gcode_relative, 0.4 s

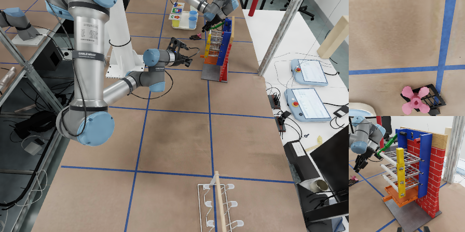R 440 -236 276, 58 65 -50, 74 -67 0, 32. L 575 431 71, -64 9 -76, -11 -99 -3, 39. Camera 403 -1124 972, -2 58 -82, 100 6 1

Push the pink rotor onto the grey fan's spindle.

T1 G91 G1 X0.0 Y0.0 Z0.0 A0.0 B0.0 C0.0 S32.0
T2 G91 G1 X0.4 Y-0.4 Z-0.8 A0.0 B-0.1 C0.0 S37.6
